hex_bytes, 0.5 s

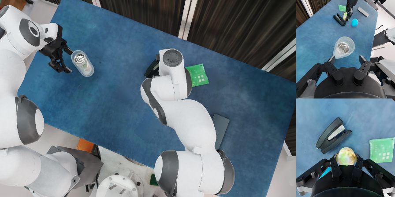R 75 1449 361, 0 100 0, 99 0 13, 56. L -324 1303 403, 51 82 -26, 4 -33 -94, 85. Camera 1473, -1 98 19, 100 1 0

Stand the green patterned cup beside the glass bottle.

84D6814B57F2807BD9D06800800800800800800016
